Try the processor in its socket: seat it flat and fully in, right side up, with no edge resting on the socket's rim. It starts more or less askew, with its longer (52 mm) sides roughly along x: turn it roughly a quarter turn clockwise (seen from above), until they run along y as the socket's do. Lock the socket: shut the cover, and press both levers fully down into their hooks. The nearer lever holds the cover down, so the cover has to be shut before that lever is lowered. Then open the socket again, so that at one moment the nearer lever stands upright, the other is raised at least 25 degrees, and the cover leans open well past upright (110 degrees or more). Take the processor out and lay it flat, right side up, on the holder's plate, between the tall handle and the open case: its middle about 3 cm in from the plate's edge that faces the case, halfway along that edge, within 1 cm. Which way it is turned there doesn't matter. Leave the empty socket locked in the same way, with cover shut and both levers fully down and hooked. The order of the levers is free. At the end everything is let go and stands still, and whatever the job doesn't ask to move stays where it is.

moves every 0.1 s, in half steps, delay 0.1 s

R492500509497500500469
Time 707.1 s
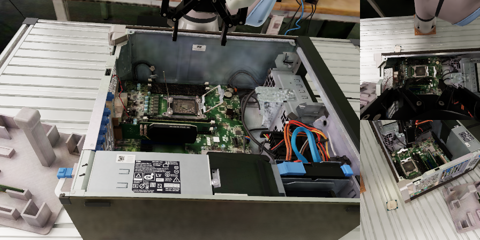C547 R515573367498600505600502497088

R483498517496502499469
R478498523494502500469
R478498523494502500483
R479500524494502500500
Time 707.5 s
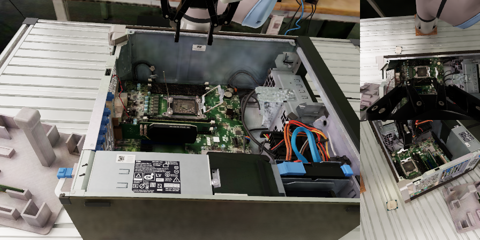C547 R512573371498600503600502497057

R476498524494502500500
R478498523494502500500
R479498521494502500500
R479500521494502500500
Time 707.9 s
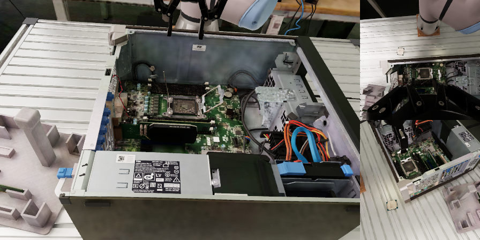C547 R508573375498600499600502495057

R478500523494502500500
R476498524494502500500
R478498523493502499500
R479498524493502499500
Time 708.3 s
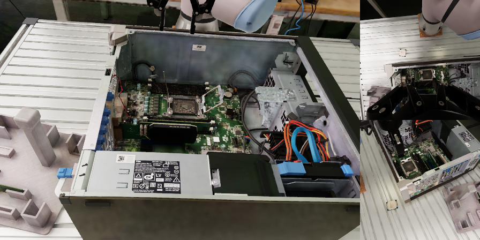C547 R504573378498600496600502494057

R479500524494502500500
R479498524494504500500
R479500521
R479498521494502500500
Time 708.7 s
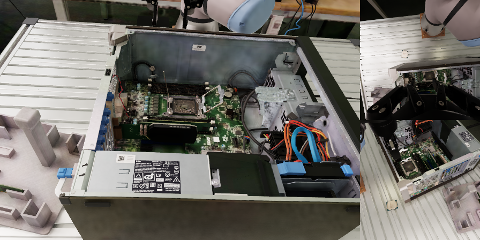C547 R500572383497600492600502493057

R478500523494502500500
R478498526493502499500
R479500524493502499500
R478498523
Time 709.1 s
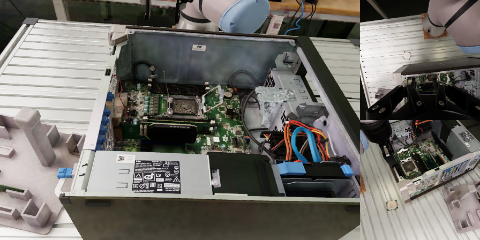C547 R496572387497599488600502491057

R478500523494502500500
R478498523494502500500
R480498523494504500500
R479498521494502500500
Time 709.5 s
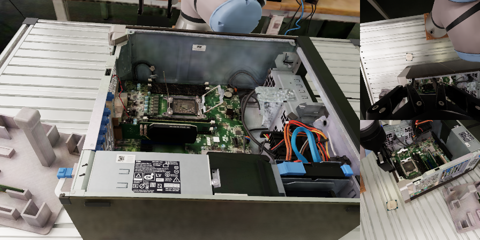C547 R492572391497599485600502490057

R478500523494502500500
R478500523494502500500
R479498524494502500500
R478498523494502500500
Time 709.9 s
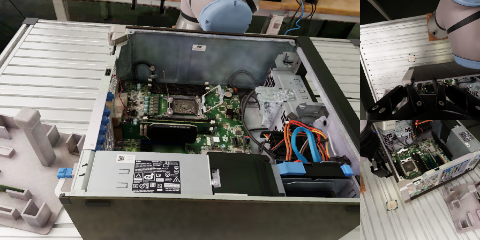C547 R488572395497598482599501489057

R478498523493502499500
R478500523494502500500
R480498523494502500500
R479502521494502500500
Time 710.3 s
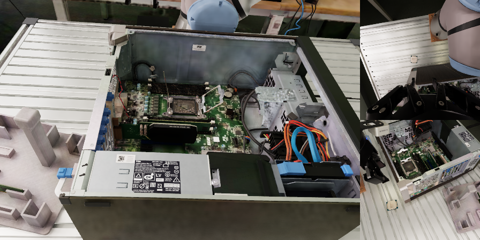C547 R484571400496598478599501488057

R479504521493502499500
R478506523493502499500
R478506523493504502500
R478506523493504502500
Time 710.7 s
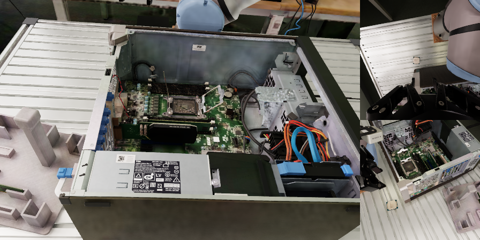C547 R480572404496596474599500486057

R478506523493504502500
R480504520493502499500
R484514515
R490522512
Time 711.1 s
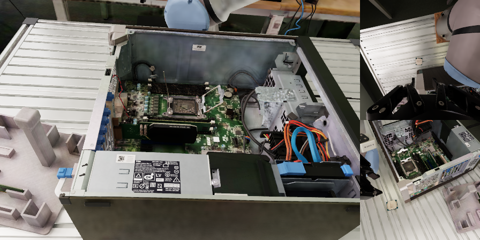C547 R477573408495595470599500484057

R490530512
R490528512
R487528512
R492530509
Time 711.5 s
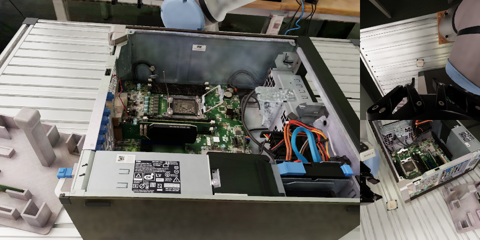C547 R475578410495595470599500484057

R495532506
R497534503
R497532503
R497534503
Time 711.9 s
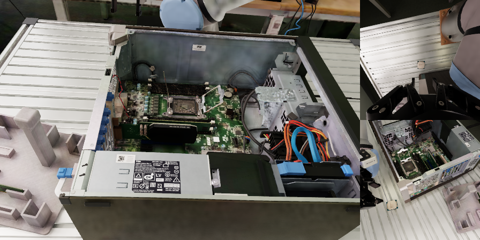C547 R474583411495595470599500484057

R499534502
R499528502
R499526502
R499528502
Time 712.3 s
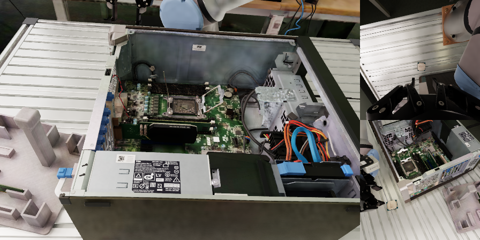C547 R474589411495595470599500484057

R497534503
R500534503
R500532503
R499530502
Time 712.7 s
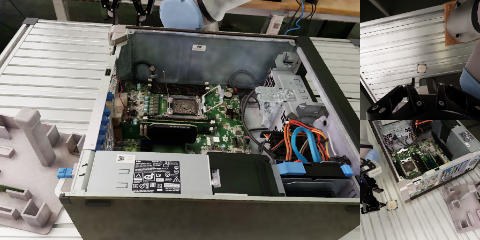C547 R474595411495595470599500484057

R497526503
R499518502
R500516500
R499516502
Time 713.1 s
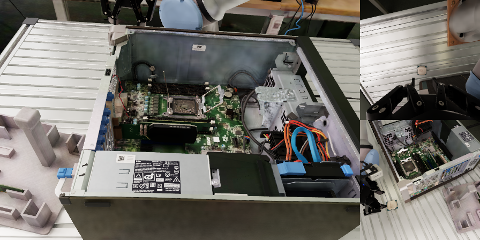C547 R473599412495595470599500484057

R499520502
R499518502
R500516500
R500514500
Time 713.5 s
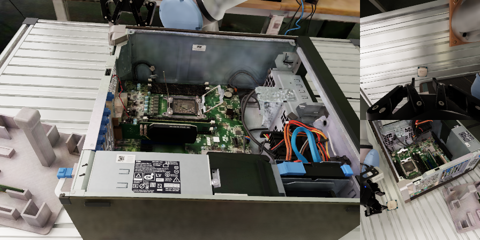C547 R473602412495595470599500484057

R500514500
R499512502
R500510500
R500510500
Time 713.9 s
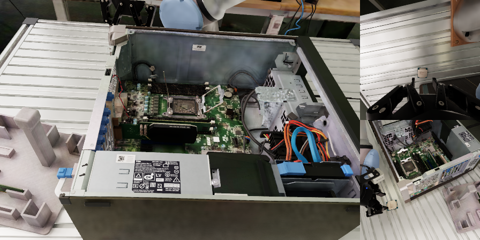C547 R473604412495595470599500484057

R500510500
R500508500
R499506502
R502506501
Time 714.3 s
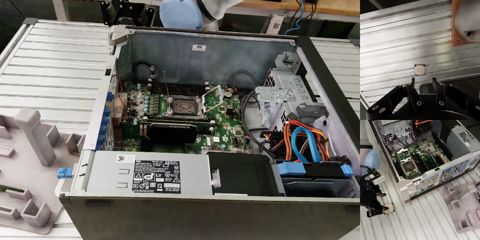C547 R473606412495595470599500484057

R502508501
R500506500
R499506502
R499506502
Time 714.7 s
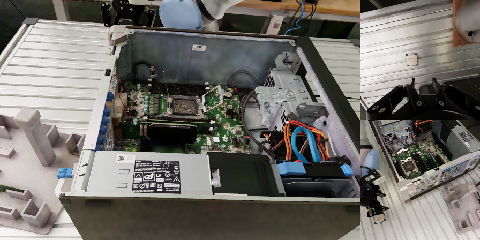C547 R473607412495595470599500484057

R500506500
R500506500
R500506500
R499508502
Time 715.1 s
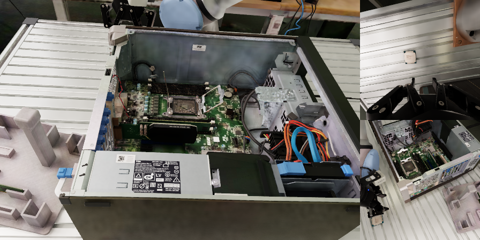C547 R473608412495595470599500484057

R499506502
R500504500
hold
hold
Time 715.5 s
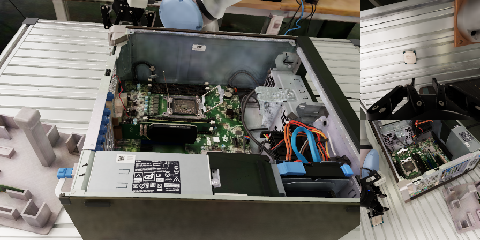C547 R473608412495595470599500484057

hold
R495502512506500500500
R489504522510498498500
R484506531515498497500
R482506530515498497500
R482504530515498497500
